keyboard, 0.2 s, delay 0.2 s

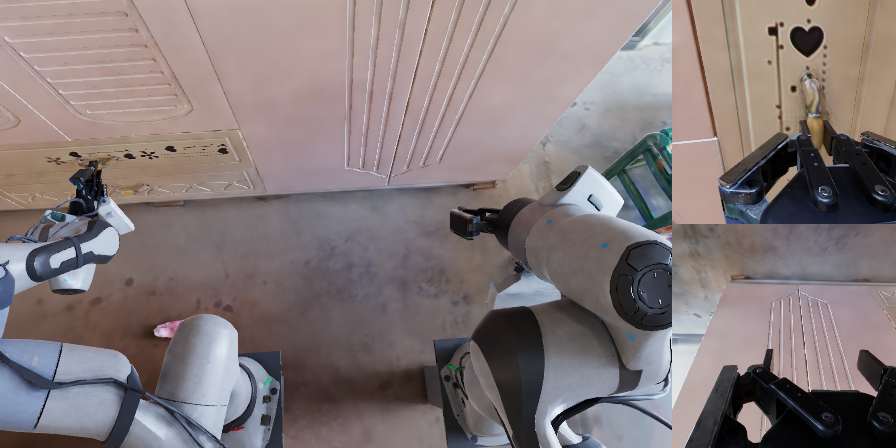R 234 639 232, -4 86 50, -100 0 -8, 88. L -639 1033 498, -8 17 98, 1 98 -17, 19. Camera 1445, -1 95 31, 100 1 0

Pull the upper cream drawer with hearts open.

L> d2 s29 x19
